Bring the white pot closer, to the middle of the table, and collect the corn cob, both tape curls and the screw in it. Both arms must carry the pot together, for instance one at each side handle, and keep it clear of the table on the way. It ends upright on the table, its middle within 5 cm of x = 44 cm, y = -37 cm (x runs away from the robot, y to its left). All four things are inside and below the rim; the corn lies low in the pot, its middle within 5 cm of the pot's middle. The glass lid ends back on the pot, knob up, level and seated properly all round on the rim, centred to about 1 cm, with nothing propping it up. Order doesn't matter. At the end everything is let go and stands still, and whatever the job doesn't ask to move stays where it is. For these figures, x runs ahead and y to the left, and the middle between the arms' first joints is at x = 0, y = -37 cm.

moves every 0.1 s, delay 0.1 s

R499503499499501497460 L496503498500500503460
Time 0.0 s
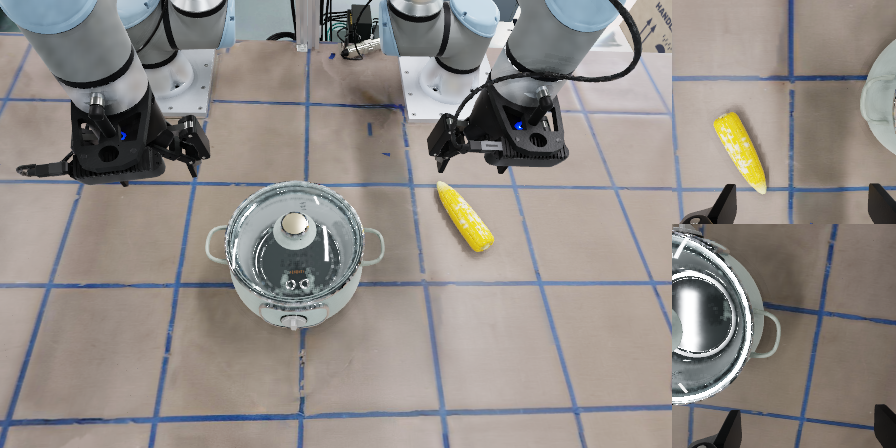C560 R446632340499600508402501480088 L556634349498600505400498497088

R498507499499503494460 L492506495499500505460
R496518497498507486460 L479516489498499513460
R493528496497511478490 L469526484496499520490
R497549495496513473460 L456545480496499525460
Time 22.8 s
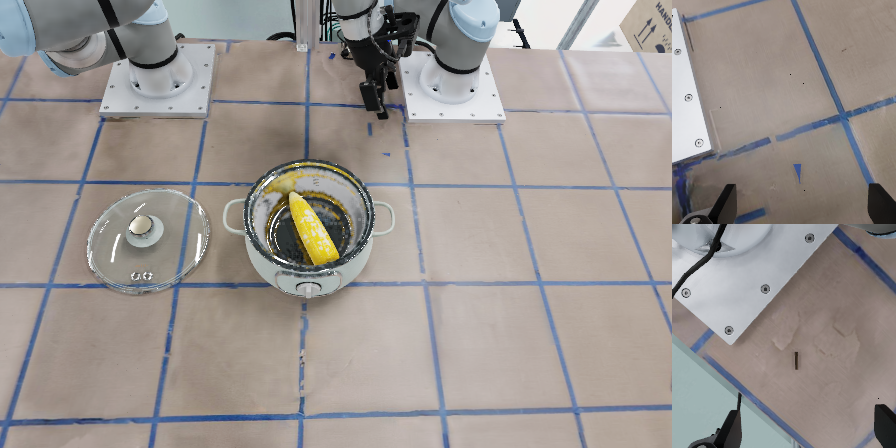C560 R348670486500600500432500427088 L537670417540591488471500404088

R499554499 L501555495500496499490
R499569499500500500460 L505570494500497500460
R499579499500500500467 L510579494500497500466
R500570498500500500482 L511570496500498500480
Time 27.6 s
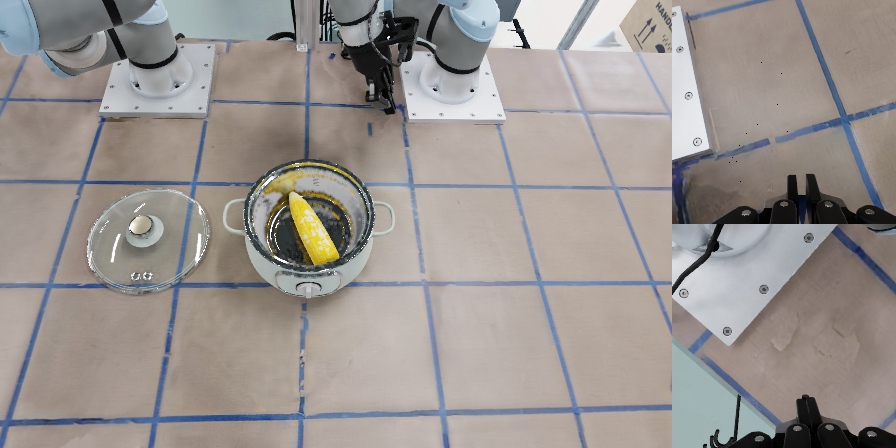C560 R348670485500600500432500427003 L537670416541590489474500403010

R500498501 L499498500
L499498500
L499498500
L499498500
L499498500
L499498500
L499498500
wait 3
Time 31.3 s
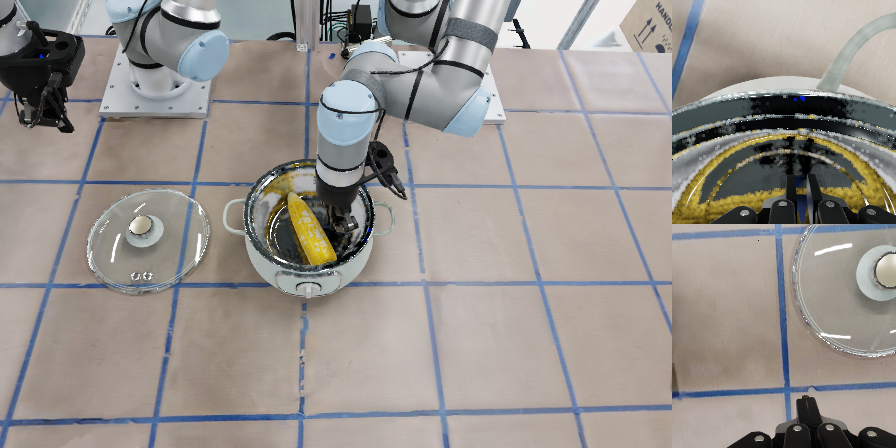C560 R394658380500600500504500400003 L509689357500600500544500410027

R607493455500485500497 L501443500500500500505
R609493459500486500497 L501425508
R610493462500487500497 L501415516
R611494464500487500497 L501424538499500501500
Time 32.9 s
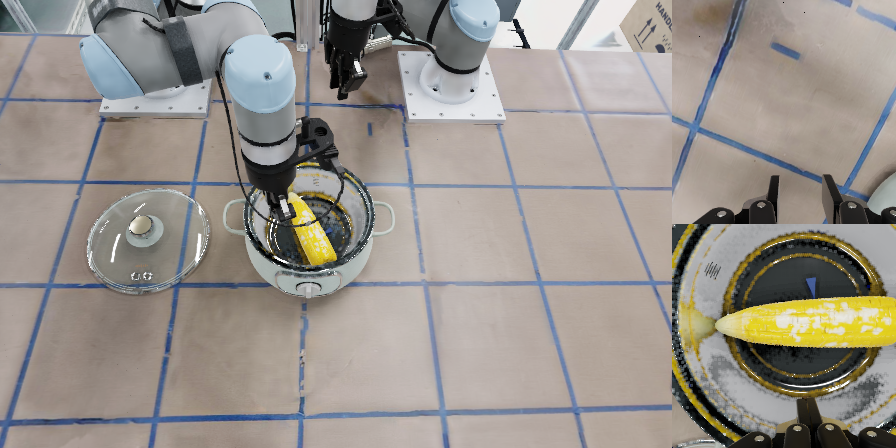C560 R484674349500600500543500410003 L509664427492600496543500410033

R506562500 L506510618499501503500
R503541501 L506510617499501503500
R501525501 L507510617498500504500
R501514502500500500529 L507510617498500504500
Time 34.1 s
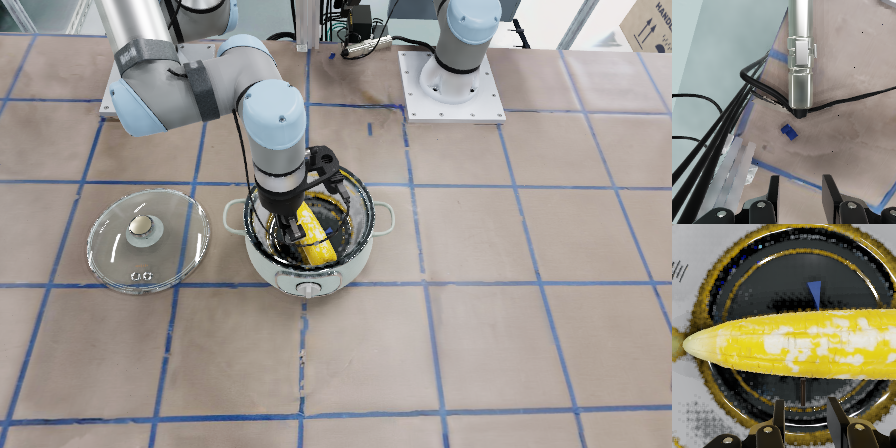C560 R486679349500600500544500410032 L511671498485599493543500410033

R500422500 L500498506
R500436501 L500498502
R500450501 L500498501
R500466501 L500498500
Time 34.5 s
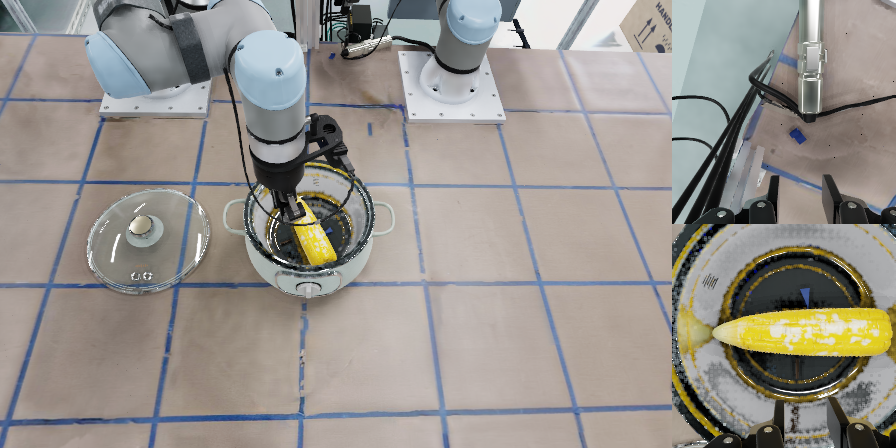C560 R486663348500600500544500410032 L511671499484599493543500410033

R500478501 L500498500
R500487501 L500498500
R500492501 L500498500
R500494501 L500498500
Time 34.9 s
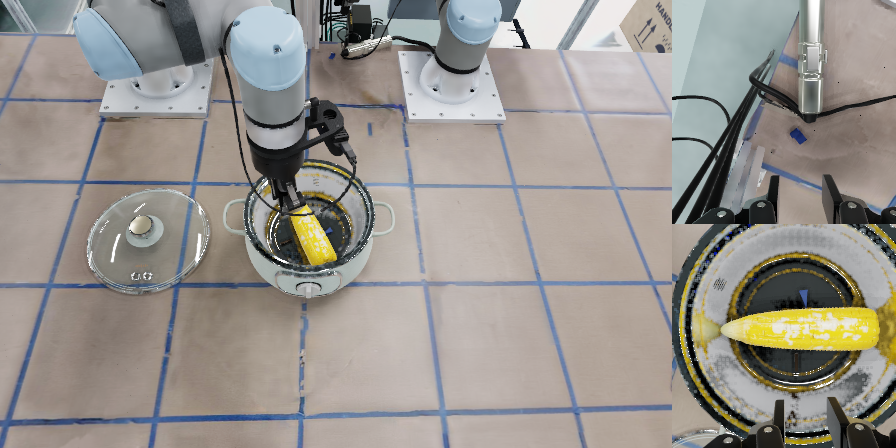C560 R486659348500600500544500410032 L511671499484599493543500410033

R501495501 L500498500
R501496501
R501496501
R500496501
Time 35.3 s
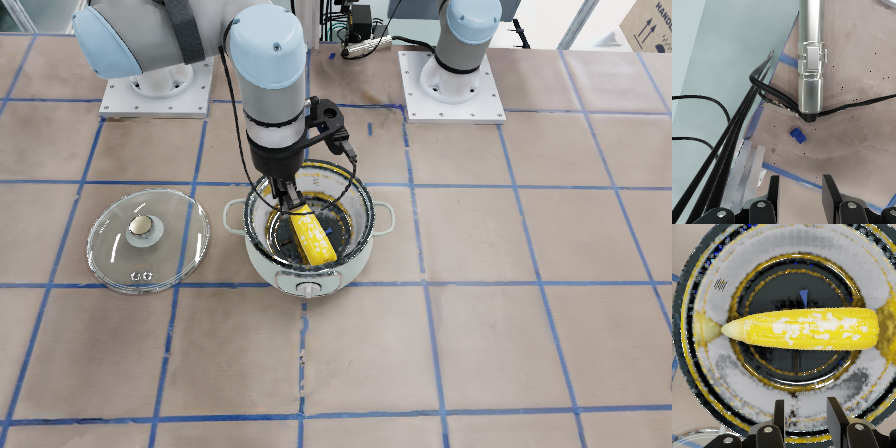C560 R486658349500600500544500410032 L511671500484598492543500410033

R500496500
R500496500
R500496500
R500496500
R500497501
R500497501
R500497501
R500498500
hold
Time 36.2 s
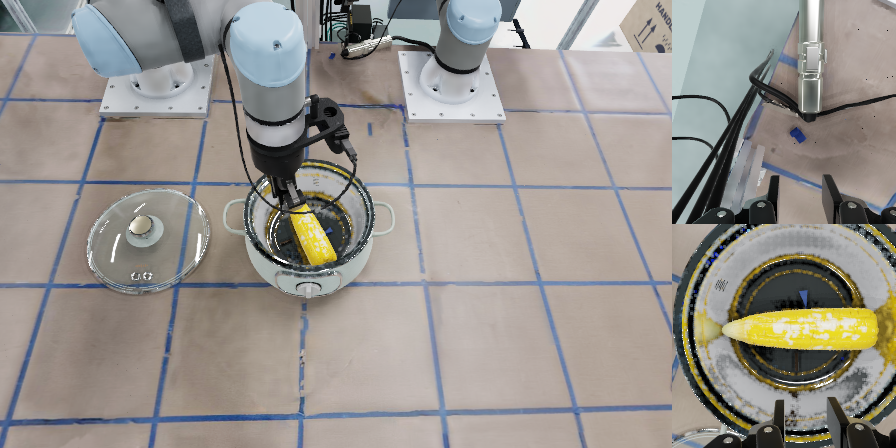C560 R486658349500600500544500410032 L511670500484598492543500410033

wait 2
R495501501500500500532 L499506499
R489503502500500500532 L499512498
R473508503500500500532 L497529497500499500500
R458513505500500500532 L495544495500498500500
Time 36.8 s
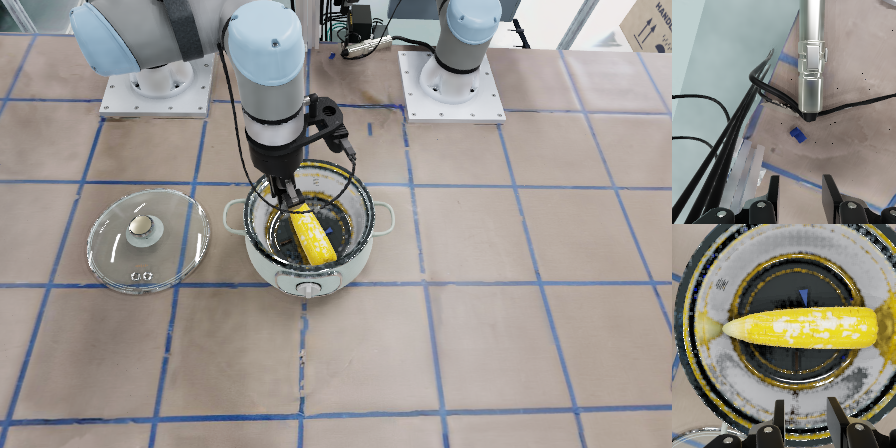C560 R484658349500600500544500410042 L511672499484598492543500410033

R438518507500500500522 L492563493500497500500
R423523508500500500507 L490577492500496500500
R412526510 L491576492500497500500
R405528511 L492571493
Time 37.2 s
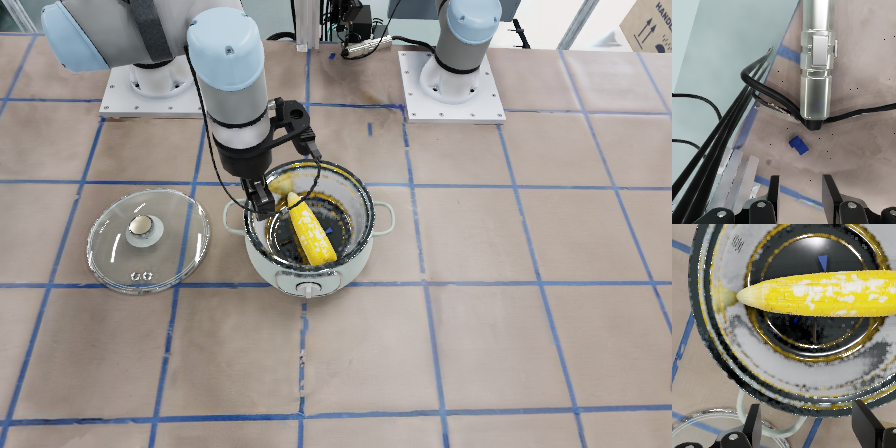C560 R469662350500600500544500410064 L508688498484598492545500411033

R402530511 L494555495
R400530512 L496542497
R400530512 L497528498
R400530512 L498519499
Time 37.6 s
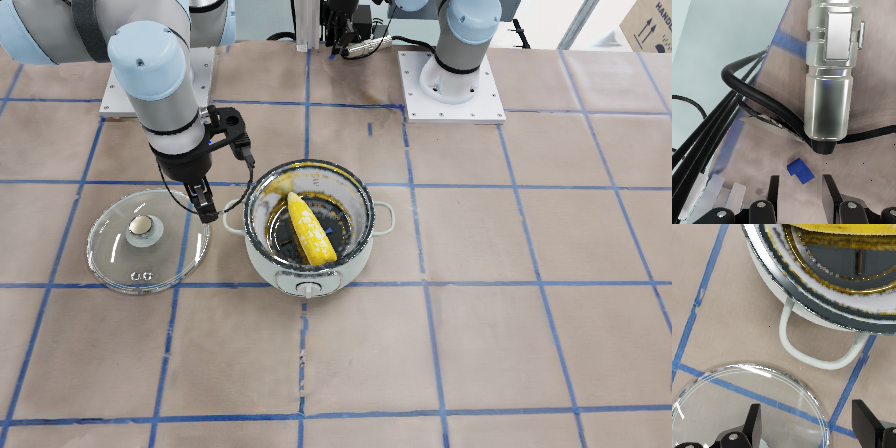C560 R446669352500600500544500410064 L507701496484598492546500411033

R408528512 L499511499
R416526511 L500507499
R434521509 L500504500500500500468
R449516507 L501502500500500500468
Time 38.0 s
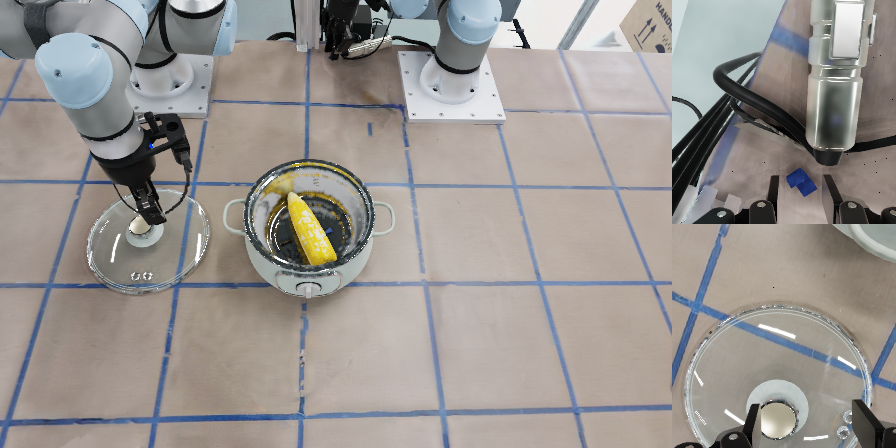C560 R422676354500600500544500410064 L506703496484598492546500411033

R467510505 L501501500500500500468
R480506503
R489504502 L500500500500500500475
R495502501 L500500500500500500485
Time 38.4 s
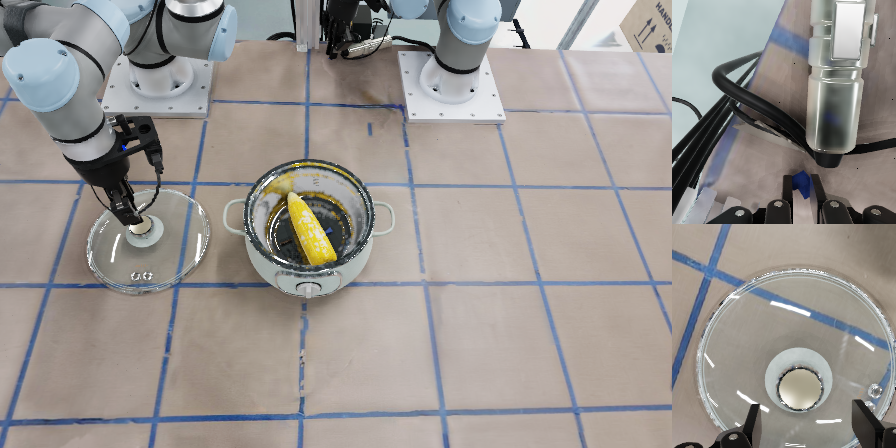C560 R416678355500600500544500410064 L507704496484598492546500411016

R497502501 L501494500500500500485
R499501501 L502489501500500500485
L505472502
L506457504
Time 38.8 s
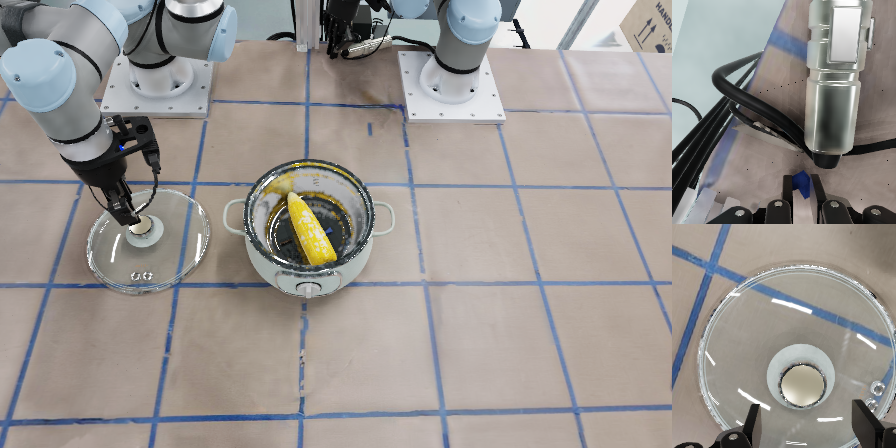C560 R416678355500600500544500410064 L507702496485598492546500411016

L509437505
L511421507
L512418507
L513418507
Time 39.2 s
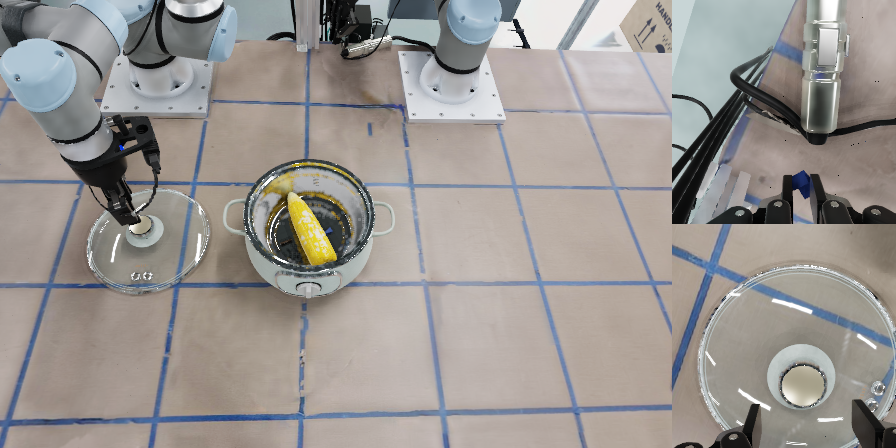C560 R416678355500600500544500410064 L509687497485598492546500411016

L511433505
L509448504
L506465503
L504479502
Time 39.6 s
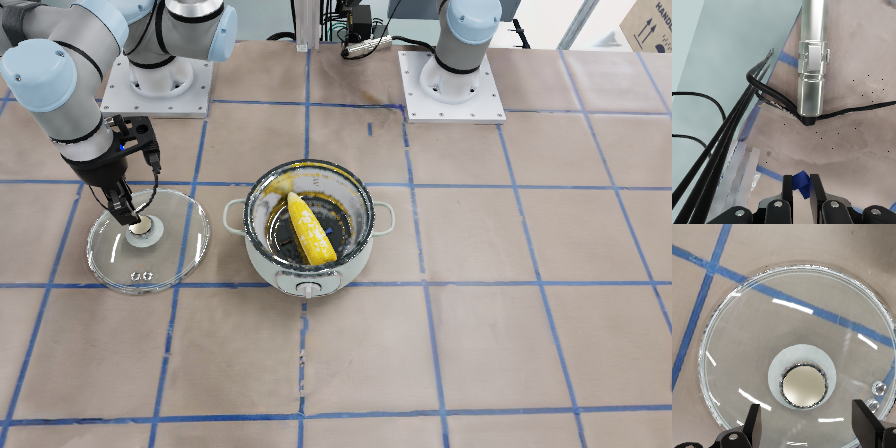C560 R416678355500600500544500410064 L511672499485598492546500411016

L502488501
L501493500
L500496500
L500497500
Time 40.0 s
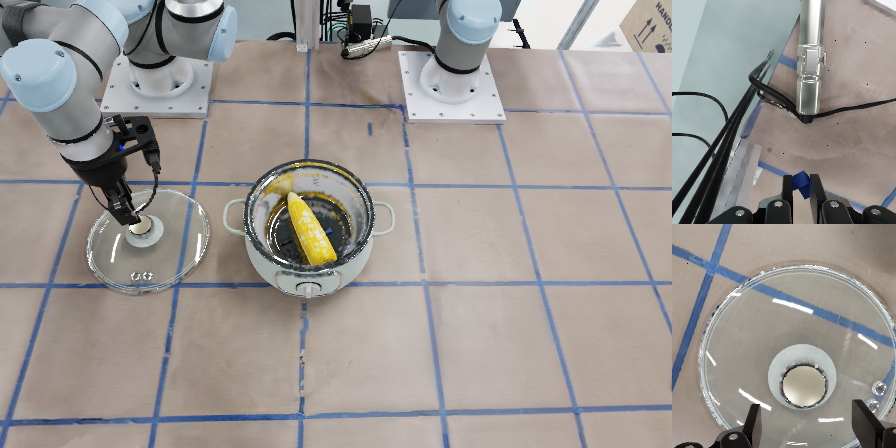C560 R416678355500600500544500410064 L512670499485598492546500411016

L499498500
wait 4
L499498493
L499497487500500499490
L498495466
L498493449501500498490
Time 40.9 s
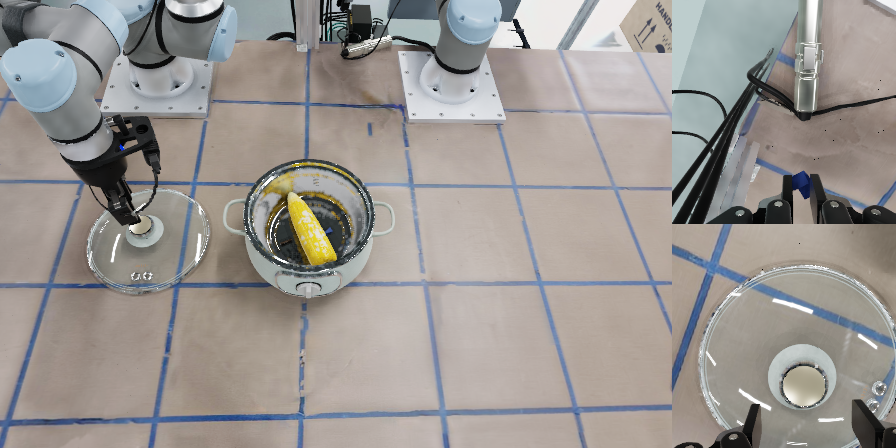C560 R416678355500600500544500410064 L512669497485598492546500411016

L497491427501500497490
L497489410502501497490
L496488399502501496490
L496486392502501497490
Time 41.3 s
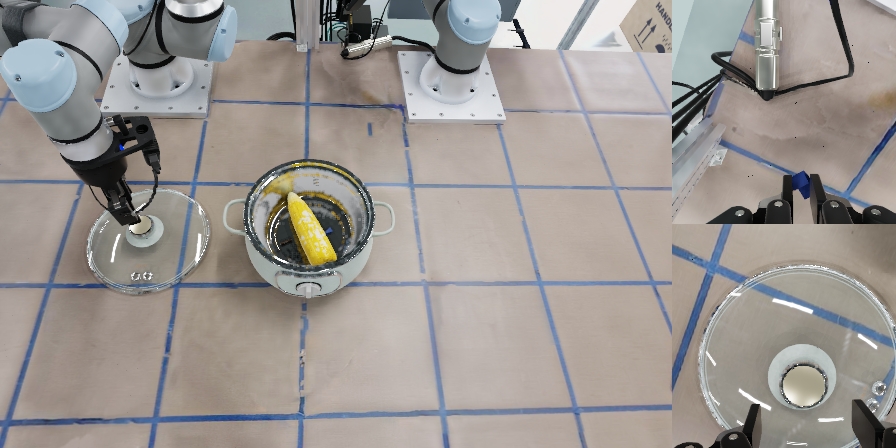C560 R416678355500600500544500410064 L511667479487599493546499411016

L496486389502501497490
L496486387502501497490
R500506499 L497486386502501496490
R499511499 L497486386502501496490
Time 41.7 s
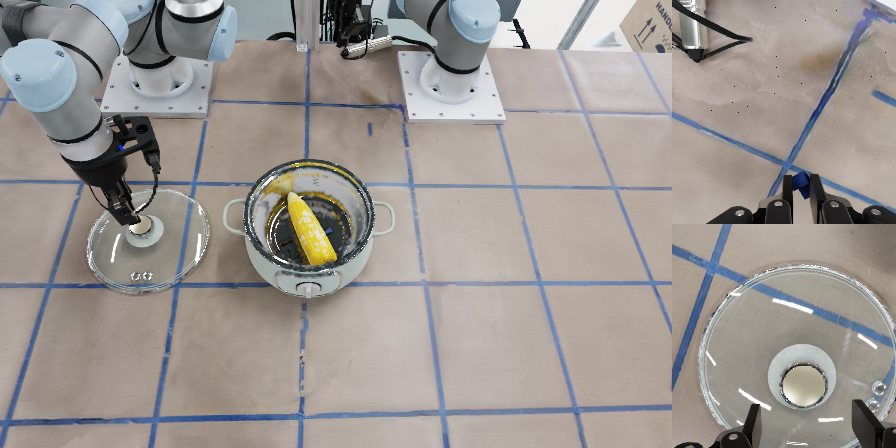C560 R416678355500600500544500410064 L509663452490599494546499411016

R499524497 L497486386502501496490
R499535497 L496487386502501496490
R499540497 L496487385502501497490
R499541498 L496487385502501497490
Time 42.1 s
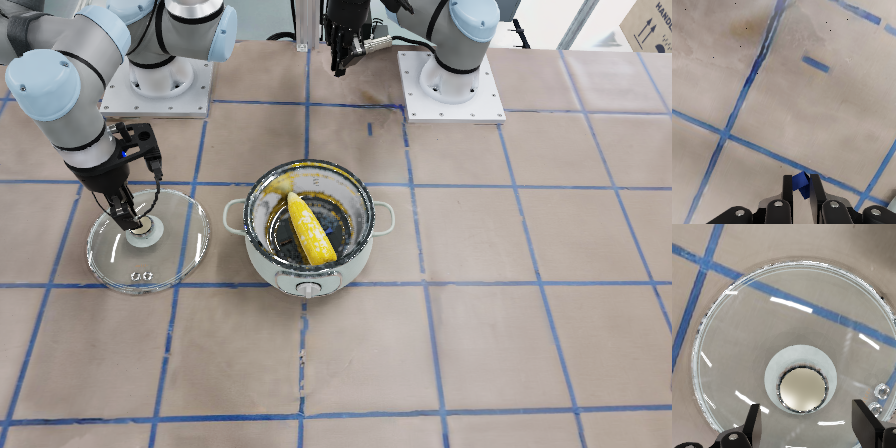C560 R415684354500600500544500410064 L508660425493600496545499411016

R499537499 L496487384502501497490
R500532500 L496487384502501497490
R500523500 L496490384502501496490
R500515500 L496494385502501496490
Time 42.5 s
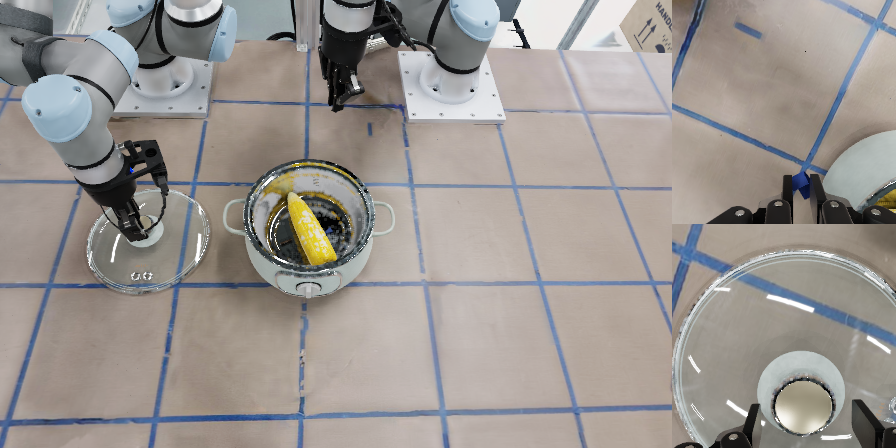C560 R415692354500600500544500410064 L507656397496600498544500410016

R500509501 L496511394502501496490
R500505501 L496526402502501497490
R500503501500500500460 L497552422502501497490
R500502501500500500460 L498573438
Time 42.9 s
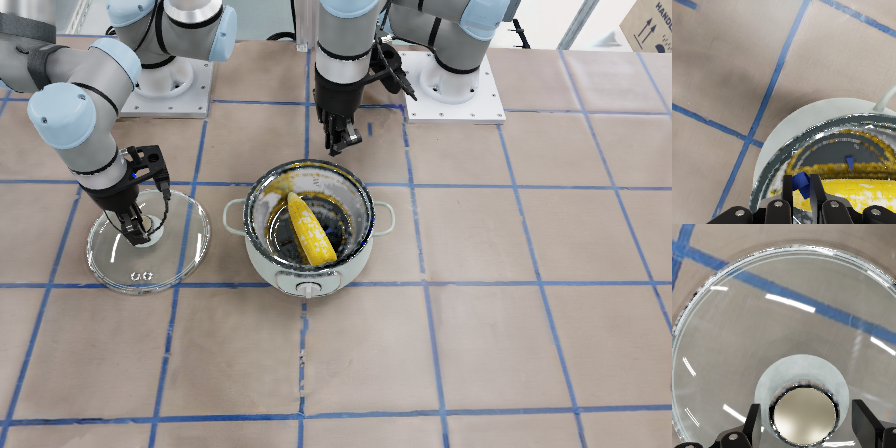C560 R415694354500600500544500410064 L506659372499600499544500410016

R500501501500500500460 L499584460
L500589476
R500501501500500500460 L501576489
R500501501500500500460 L501562496
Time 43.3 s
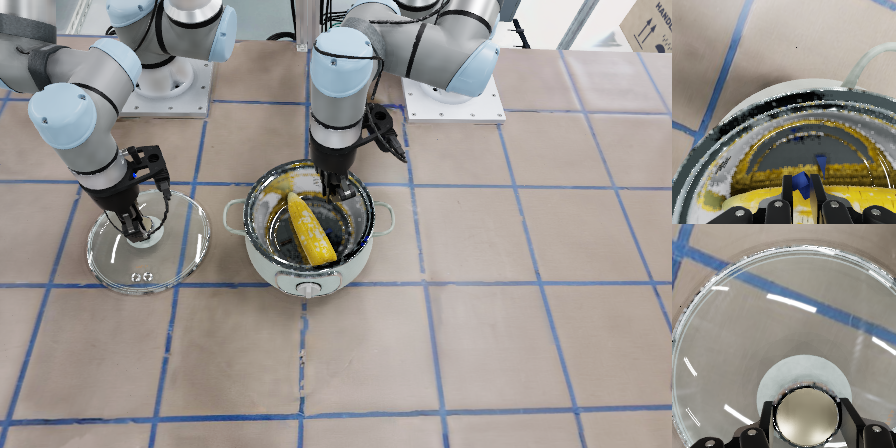C560 R415694354500600500544500410047 L506679362500600500543500410016

R500494501500500500460 L501541499
R500487501500500500460 L501525501
R500465501 L501514501500500500517
R500445500 L502507501500500500517
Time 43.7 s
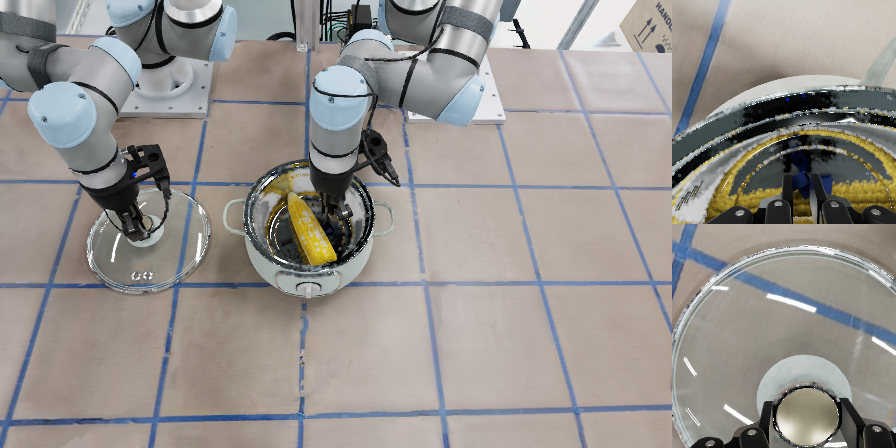C560 R415692354500600500544500410047 L506688361500600500543500410016

R504422499 L502497501500500500517
R508406500 L502488501500500500517
R526403500 L502466501500500500516
R542405500 L501445501
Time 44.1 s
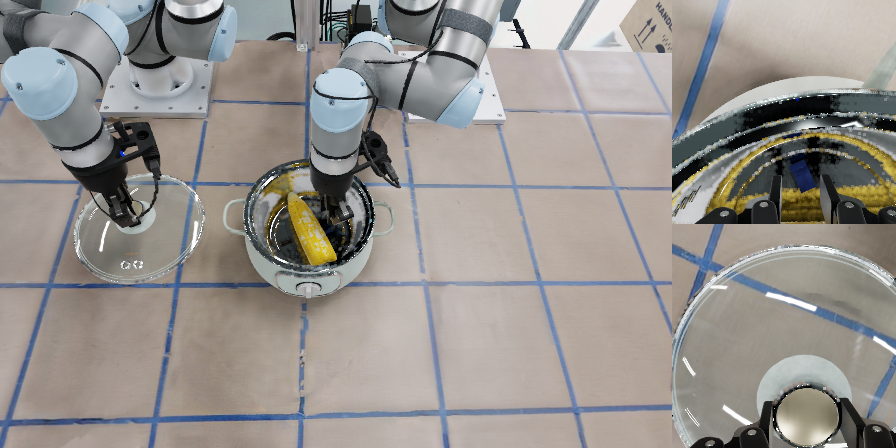C560 R417674354500600500544500410047 L506687362500600500543500410033

R566422501 L509422500
R584439501 L516407500
R599460501 L538407500500500500538
R608475500 L556411500500500500538
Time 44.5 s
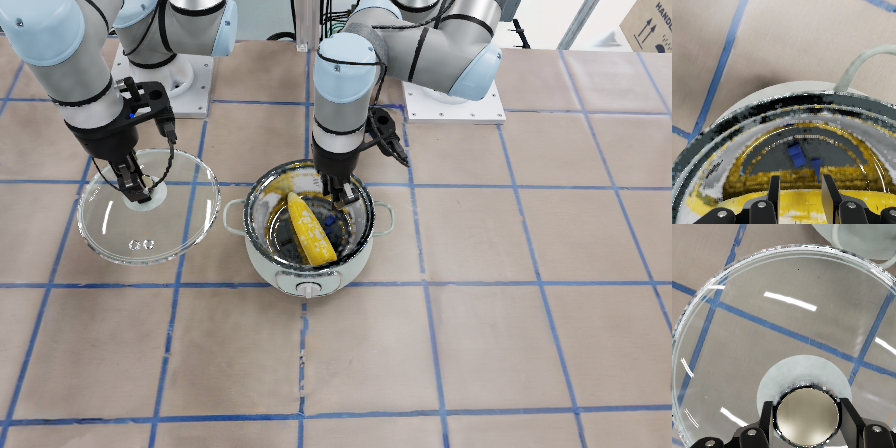C560 R433656354500600500544500410048 L509668361500600500544500410032

R614487500 L578430501500500500538
R617493500 L594447501500500500538
R618496500 L605464501500500500531
R619497501 L612476502501500500517
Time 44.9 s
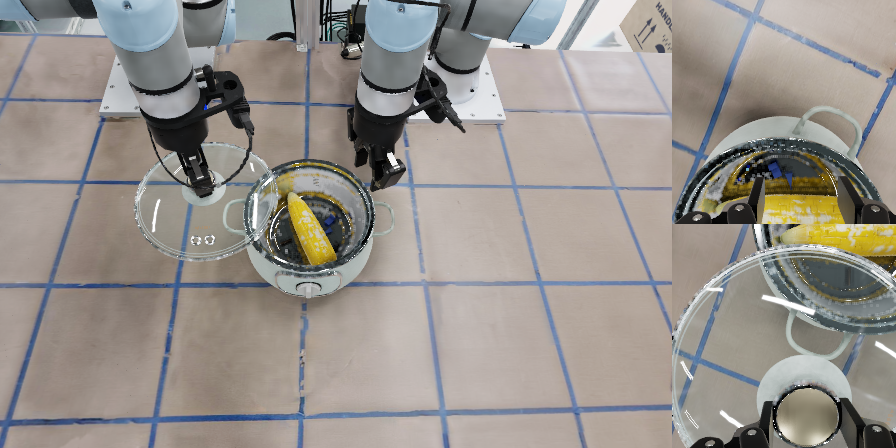C560 R460652353500600500544500410048 L528652361500600500544499410068

R612498501 L608484502
R605499501 L603489502
R584499501 L583492502
R566500501 L564495502
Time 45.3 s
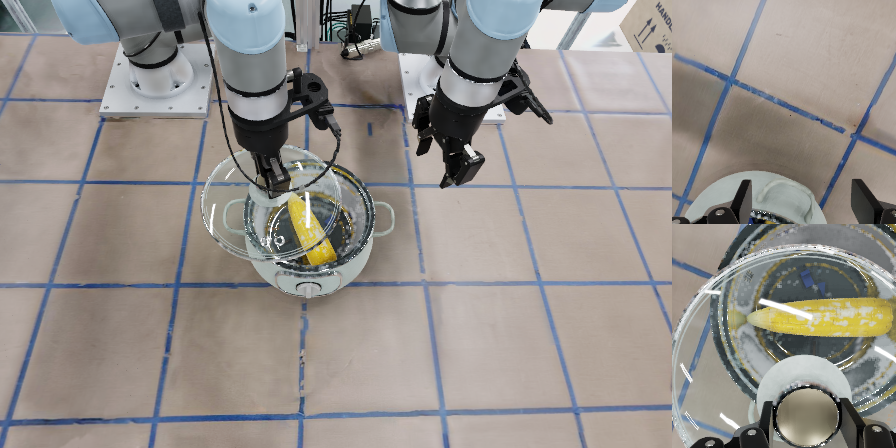C560 R486652354500600500544500410048 L554648361500600500544500410070

R543500501 L541497502
R526500501 L524499502
R514500501 L513500502
R507500500 L506500502
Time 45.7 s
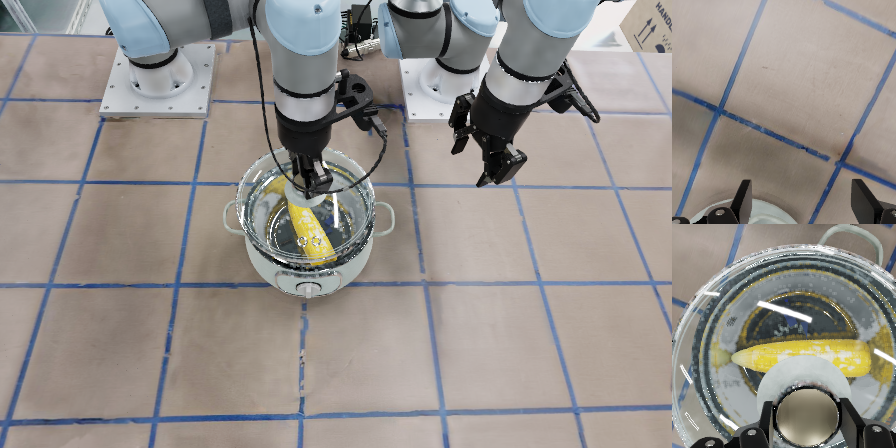C560 R496652354500600500544500410048 L563647361500600500544500410070

R503500500 L502500502
hold
hold
R498500500 L498501501
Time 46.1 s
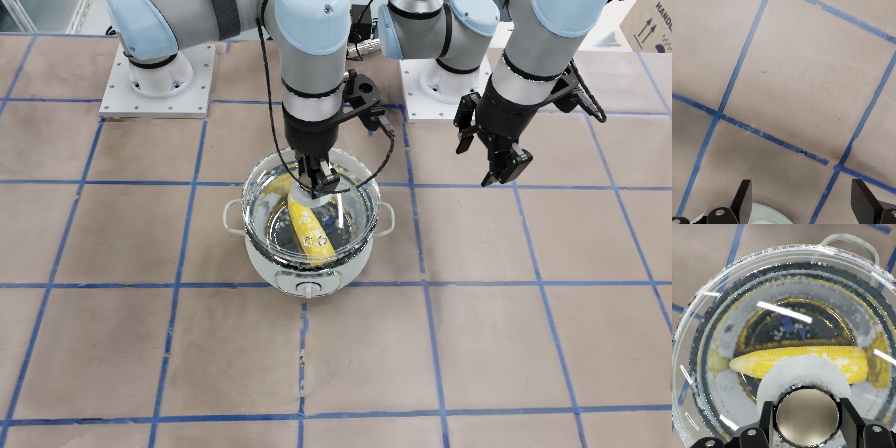C560 R497652354500600500544500410048 L564647361500600500544500410070

R497500500 L498501501
R497500500 L498501501
R498500500
R498500500
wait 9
R500506499
R500511499
R499518499
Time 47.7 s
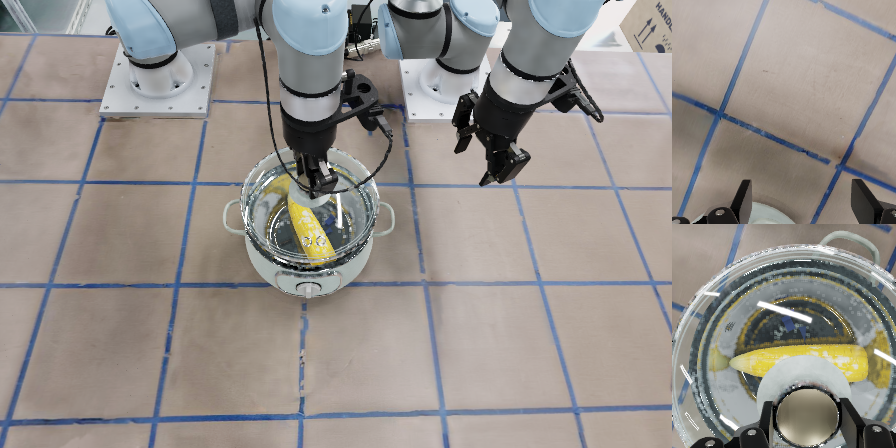C560 R497652354500600500544500410048 L564647362500600500544500410070

R499523499
R499523499
R500522499
R500516500
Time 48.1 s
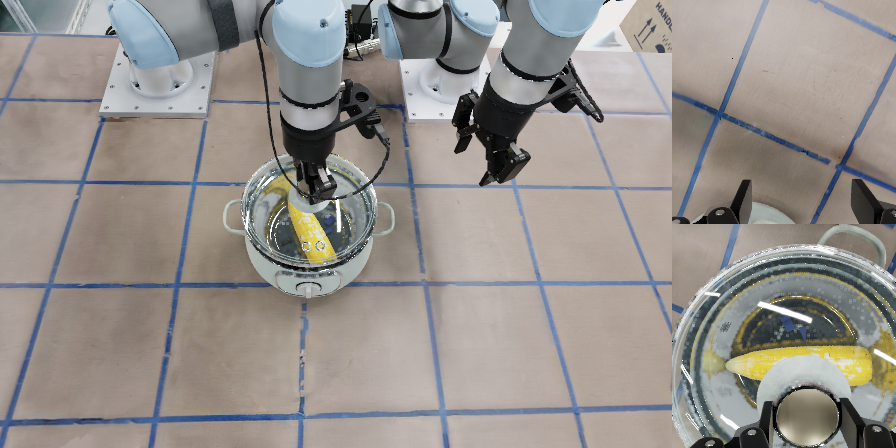C560 R497658354500600500544500410048 L564647362500600500544500410070

R500511500
R500507500501500500523
R500504500501500500523
R500503500501500500523
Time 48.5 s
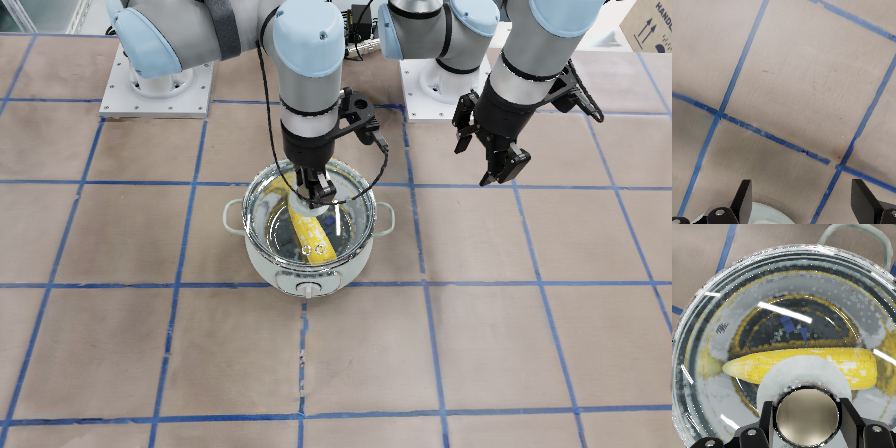C560 R497659354500600500544500410048 L564647362500600500544500410070

R500502500500500500523
R500496500500500500522
R500490500500500500506
R500473500
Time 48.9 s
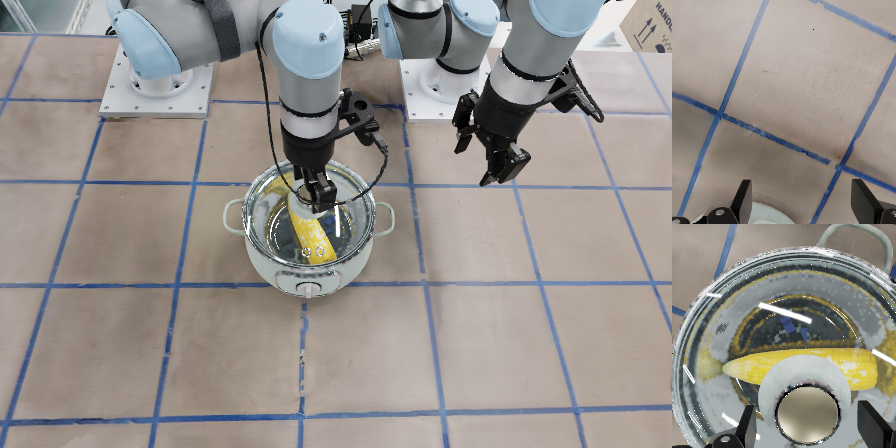C560 R497659354500600500544500410070 L564647362500600500544500410070

R500457500
R500444500
R500437500
R500444501
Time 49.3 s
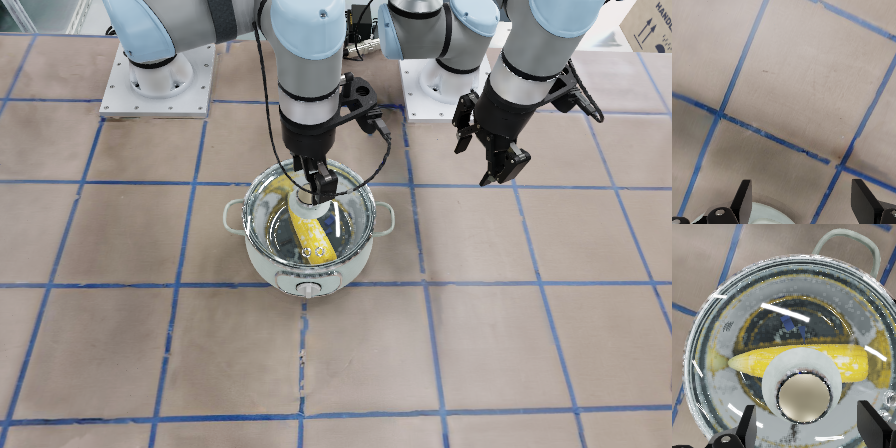C560 R497649353500600500544500410070 L564647362500600501544500410070

R500453501
R500468501
R501480501
R501489501
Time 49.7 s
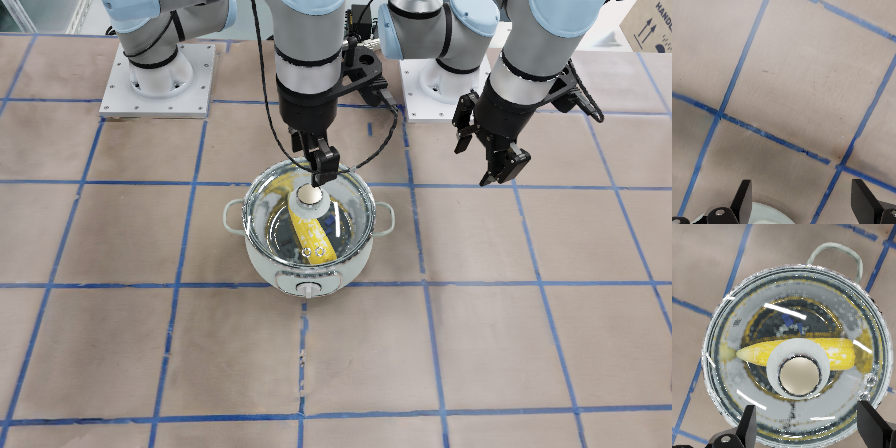C560 R496639353500600500544500410070 L564647362500600501544500410070

R501494501
R501497501
R501498501
hold
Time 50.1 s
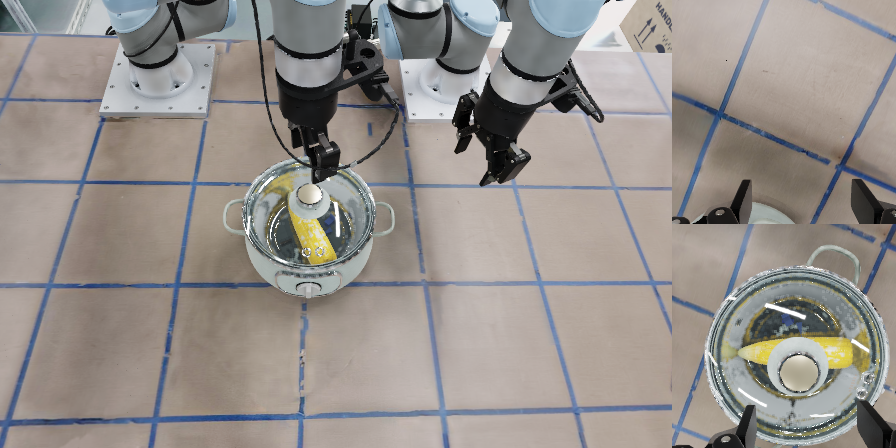C560 R497638353500600500544500410070 L564647362500600501544500410070

hold
hold
hold
hold
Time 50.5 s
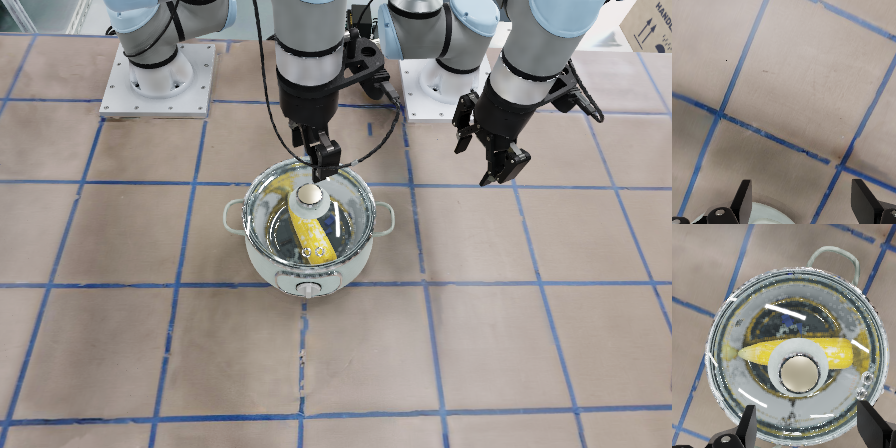C560 R497637354500600500544500410070 L564647362500600501544500410070

hold
hold
hold
hold
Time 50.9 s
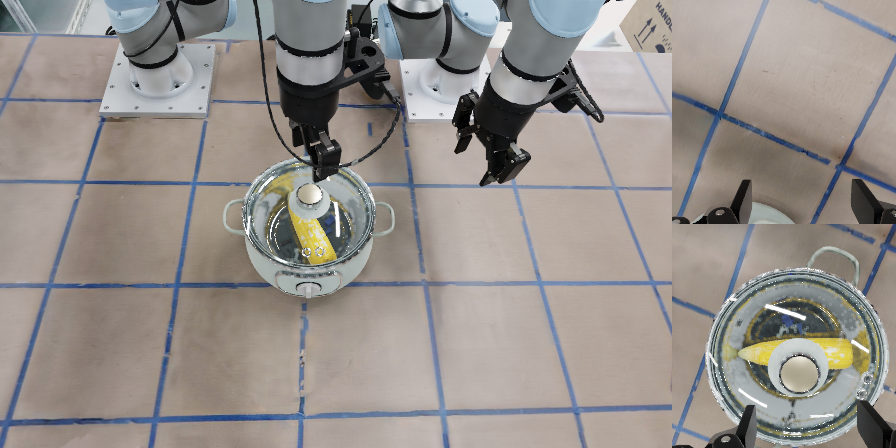C560 R497637354500600500544500410070 L564647362500600501544500410070

hold
hold
hold
hold
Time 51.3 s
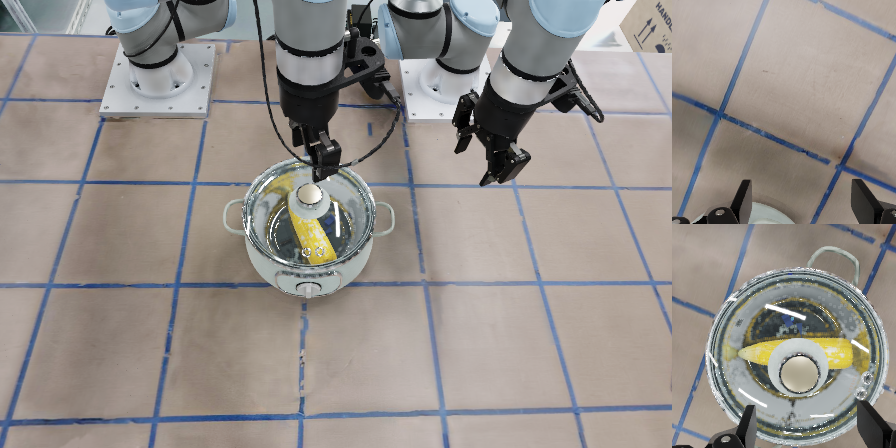C560 R497637354500600500544500410070 L564647362500600501544500410070

done
